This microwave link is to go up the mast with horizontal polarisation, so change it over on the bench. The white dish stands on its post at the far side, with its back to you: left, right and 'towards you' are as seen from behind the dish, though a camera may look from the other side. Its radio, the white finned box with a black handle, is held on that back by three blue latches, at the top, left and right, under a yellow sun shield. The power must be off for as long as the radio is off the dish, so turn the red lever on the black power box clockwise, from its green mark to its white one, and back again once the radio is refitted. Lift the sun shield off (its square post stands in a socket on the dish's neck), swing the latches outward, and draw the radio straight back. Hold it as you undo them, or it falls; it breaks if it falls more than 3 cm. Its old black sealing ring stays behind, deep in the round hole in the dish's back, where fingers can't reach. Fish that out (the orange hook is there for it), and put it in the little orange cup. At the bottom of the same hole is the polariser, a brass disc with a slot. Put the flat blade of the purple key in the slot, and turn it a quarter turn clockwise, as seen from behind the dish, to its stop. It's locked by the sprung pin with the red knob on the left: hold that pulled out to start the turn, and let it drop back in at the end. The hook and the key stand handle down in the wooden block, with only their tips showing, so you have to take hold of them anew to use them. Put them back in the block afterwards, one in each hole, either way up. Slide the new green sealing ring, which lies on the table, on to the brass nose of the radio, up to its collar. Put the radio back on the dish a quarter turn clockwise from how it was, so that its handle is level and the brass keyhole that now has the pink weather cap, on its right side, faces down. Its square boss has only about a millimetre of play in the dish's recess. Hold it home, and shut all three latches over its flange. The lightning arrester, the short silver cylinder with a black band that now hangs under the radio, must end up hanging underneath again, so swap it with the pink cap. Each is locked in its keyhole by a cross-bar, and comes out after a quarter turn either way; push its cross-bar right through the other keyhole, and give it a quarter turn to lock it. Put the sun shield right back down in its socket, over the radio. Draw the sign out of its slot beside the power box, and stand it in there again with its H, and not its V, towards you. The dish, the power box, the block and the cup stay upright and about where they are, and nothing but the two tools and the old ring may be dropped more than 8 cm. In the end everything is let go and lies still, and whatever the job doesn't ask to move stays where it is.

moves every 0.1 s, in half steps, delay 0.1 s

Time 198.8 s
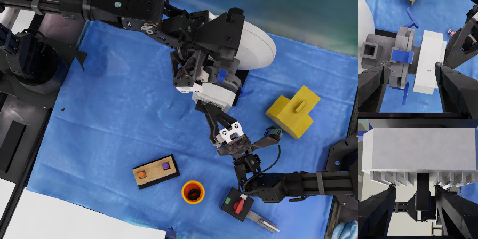C578 R512684297451495587497600504043 L512653309557582488479500402045

R512514452497496497500 L431478521
R530516422497496497500 L468498510
R524496409497476484500 L487514500
R508476405494454473500 L492512500
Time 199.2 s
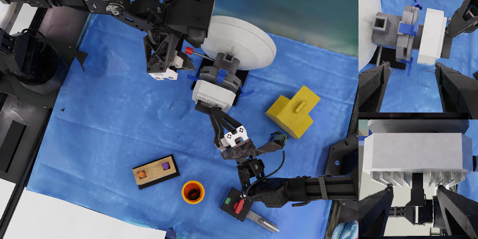C578 R516685293453497588499600503043 L504649311557581488479500402045

R496452421498434459500 L494512500
R492440433502420453500 L492510500
R511436461520418443500 L496508499
R532436490535420437500 L496506499
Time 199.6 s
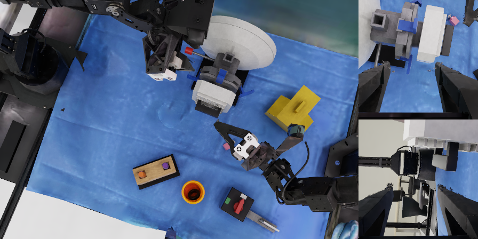C578 R518673284423514562526596510043 L503650311556582488479500402045

R546460513551426428500 L498502501
R548484525560430423500
R545512530559438419500
R540524534555444420500
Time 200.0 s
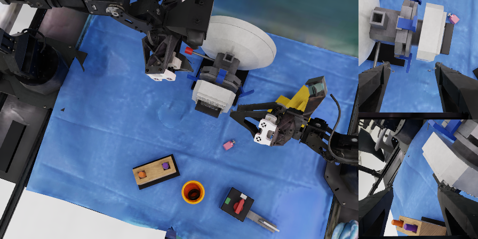C578 R528667292415536539552567552043 L503651311556582488479500402045

R534528529546450425500
R534528527537454430500
R526530523528456435500
R517534520522458437500
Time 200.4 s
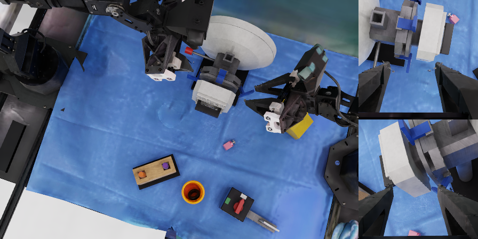C578 R537671301428562530555525580043 L503650311556582488479500402045

R508534512516462445500
R501530510512466452500
R494538502508472464500
R489548497502480474500
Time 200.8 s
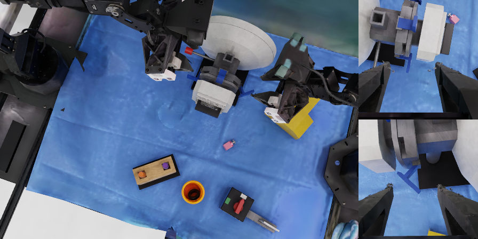C578 R541676306443579525543503590043 L503650311556582488479500402045

R483558486500486485500
R478564484498492492500
R475548468497494497500
R472532452497494497500
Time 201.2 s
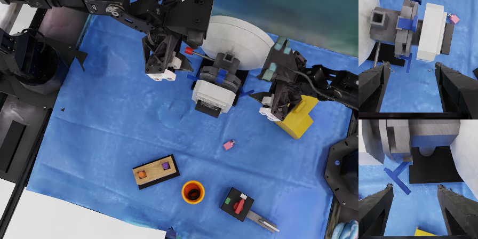C578 R540683308447581525541499591043 L503650311556582488479500402045

R465518442497492497500
R462516439497490497500
R463516440496492495500
R461512443497492497500
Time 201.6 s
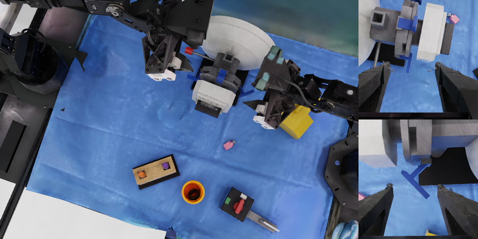C578 R537685302447581525542500591043 L503650311556582488479500402045

R465512440497492497500
R464508438497490499500
R469504447499490498500
R474506456499490498500
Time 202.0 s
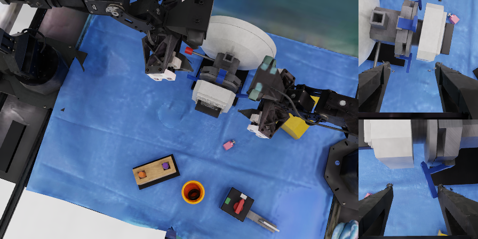C578 R534685298447581525542500591044 L503650311556582488479500402045

R480508464497492497500
R480508464497492497500
R501506489497492499500
R524506509497492499500
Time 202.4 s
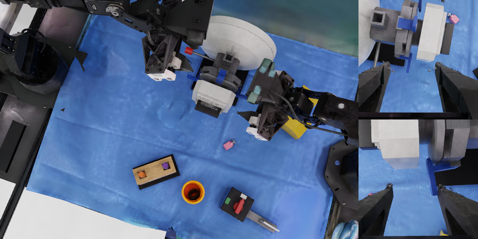C578 R534685297447581524540499592044 L503650311556582488479500402045

R549506508
R564506497
R541506485
R516508485
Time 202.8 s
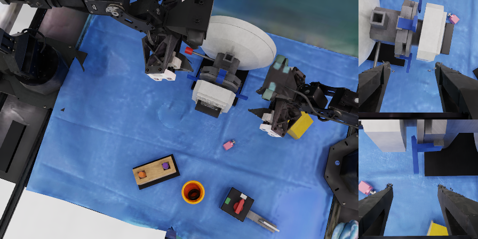C578 R541685299446581523539499592044 L503650311556582488479500402045

R503510489
R501510489
R499510490
R499510490
R500506492
R500506492
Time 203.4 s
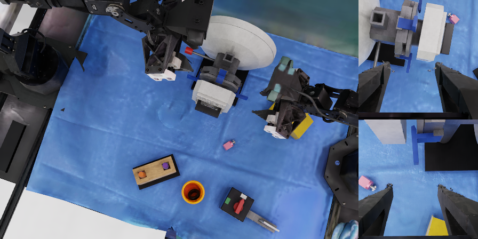C578 R543685298446581523539500592044 L503650311556582488479500402045

R498504494
R498504494
R497502497
hold
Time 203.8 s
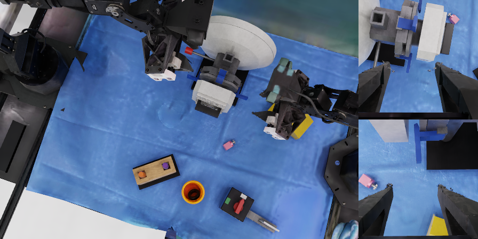C578 R543686297447582522538500592044 L503650311556582488479500402045

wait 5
R494470502503500501500 L502512485500494500500
R489440505504500505500 L502522474501488497500
R485422507505500509500 L503526461501488497500
R473460513501500504500 L501532449501488497500
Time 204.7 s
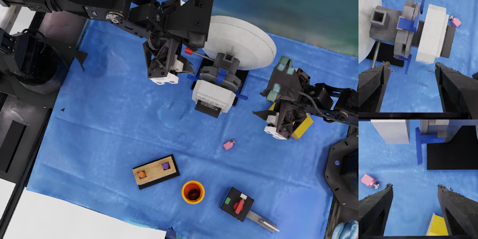C578 R542682297447582522538500592044 L503652310557582491485500401045

R460506519499500498500 L503536449501484497500
R466536513 L504540446503482497500
R477546507 L504542444503482497500
R478528496 L503542442503482497500
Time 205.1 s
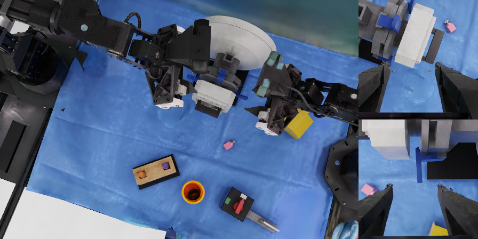C578 R537684299447582522538500592044 L504660300558581499499499400045

R477514486 L504542444503482497500
R476504478 L504542446505482496500
R478498476 L502540447505482496500
R480494475 L502540445505482496500
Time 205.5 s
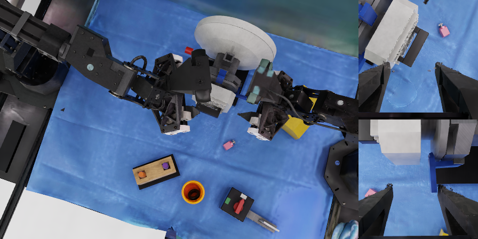C578 R534688296448583522539500592044 L505667291559580508513500401045

R480492469 L502536445503480495500
R480490471 L506532444502482493500
R480490471501494502500 L507526443504482492500
R481490472499492503500 L507526443505480494500
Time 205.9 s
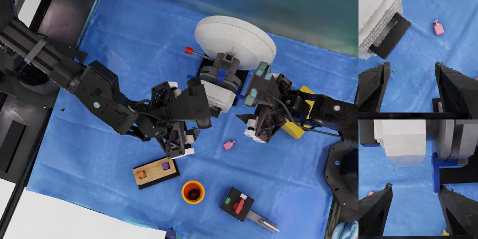C578 R534688296449583524542499591045 L505675283558580515525501403045

R481490472499492503500 L507526441503480495500
R502490493499492503500 L506524444502482493500
R524488516499492504500 L506524446502482493500
R524490516 L503510463502488493500
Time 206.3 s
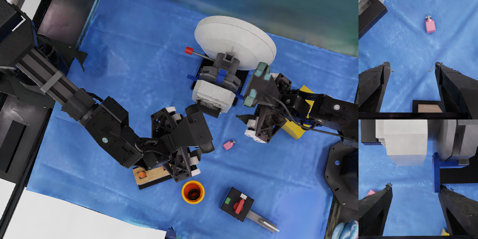C578 R534687296448583522537499593045 L506683273556579525539501408045

R543492510 L505510461502486493500
R559494501 L505516455500482494500
R544492499 L504522446500480494500
R522494504 L502524441500482494500
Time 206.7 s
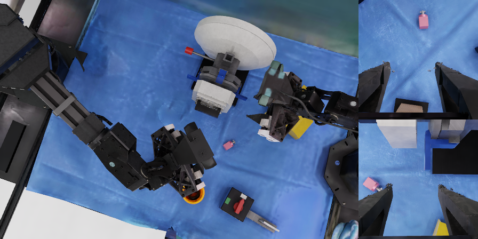C578 R541687296447582521537500593045 L507688267554578531548501412045

R510498505 L518532469502488493500
R506496506 L533540498503496495500
R504496507 L531524511
R504498505 L541522523
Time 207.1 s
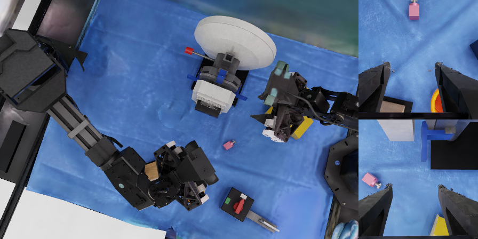C578 R542687296447582521537501593045 L509697262553577535553502415045

R501498504 L546532527
L536524522
L534528523
L539538525
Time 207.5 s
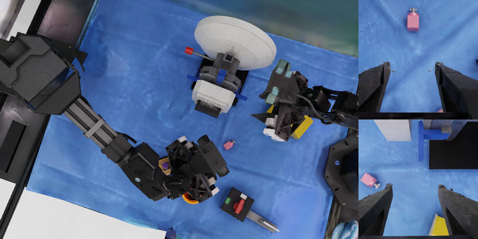C578 R543686296447582521538501593045 L516705267553577535553502415045

L532528522
L535528525
L539530524
L533524517
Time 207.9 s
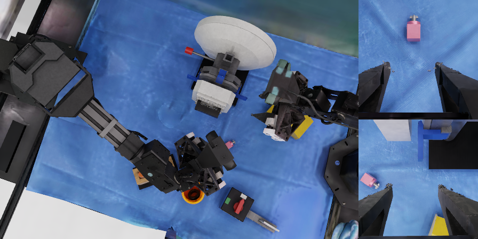C578 R543686297447582521538501593045 L521714271553578535553502415045

L535518518
L531514513498500494500
L531512511498500494500
L529506512500500494500
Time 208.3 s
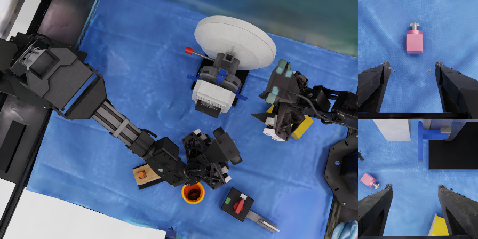C578 R543686297447582521538501593045 L525720274552578535553502415045

L523498507500500494500
L520494504
L518492503
L518492503
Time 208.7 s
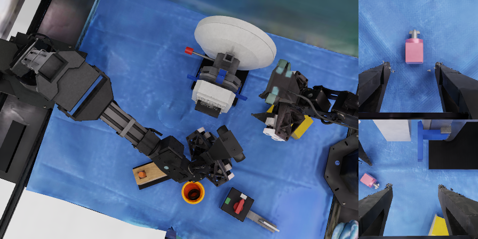C578 R543686297447582521538501593045 L527724275553577535553502415045

L518494505
L519494507
L515496508
L511494507
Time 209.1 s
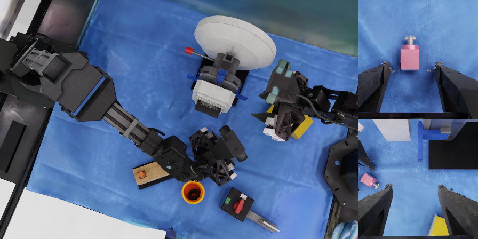C578 R543686297447582521538501593045 L529724275554577534552501415045

L506494506
L504494507
L505494509
L504494507
L504494507
L504496505
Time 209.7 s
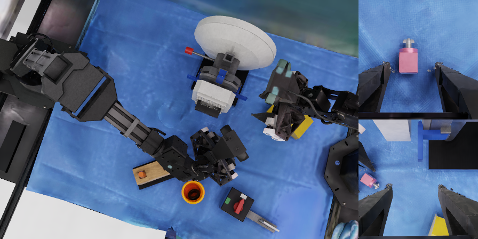C578 R543686297447582521538501593045 L530724275554577534552501415045

L503494503
L502494499
L499496496
L499496496
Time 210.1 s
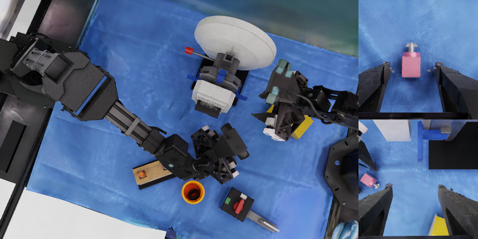C578 R543686297447582521538501593045 L531724276554576535553501415045

L499496496
L501496496
L499496496
L501496496
L499496496
L501496496
hold
L499496496
R550522505496512487514 L499496498500500500460
R598544511490522476514 L501496497500500500460
R632560513488532468508 L502496499500500500471
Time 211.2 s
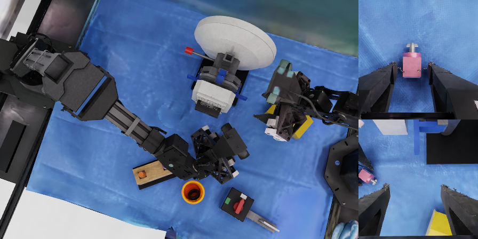C578 R549689297453585522543500590057 L531724277554576535553501416017

R641562515485536467500 L499500498500500500484
R642566512484540463500 L502498499500500500484
R642566512482542462500 L500498500500500500484
R594544506488526474500 L499478498
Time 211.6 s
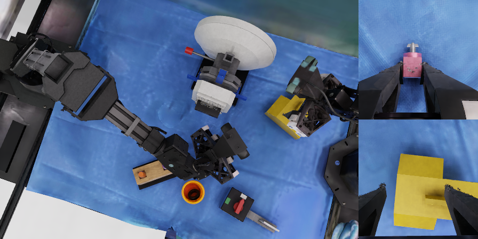C578 R571698300474594523560497580058 L531724276554576535554501416017

R546522500492512488500 L500452500
R513510496496502495500 L479436479500506500490
R506506494 L456430461500512500490
R506506494 L419438460501518502490
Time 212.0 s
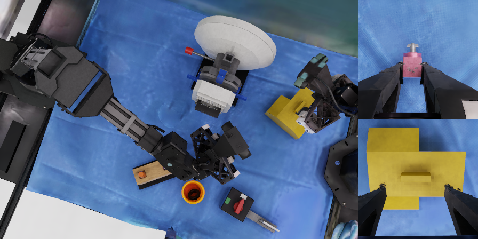C578 R579702301483596521567495575058 L528715274555576534552501414017

R505506494 L391444471504520505490
R503504497 L391448513503526516490
R503504497 L400448548499530525490
L418458567494538533490
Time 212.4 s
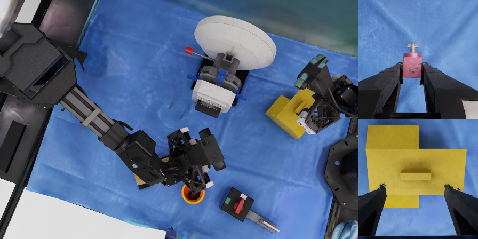C578 R579702300483596521567495575058 L512705271555579527538504408017

L432468571490544536490
L442476568486548529490
L442478564482548522490
L447480565481544512490
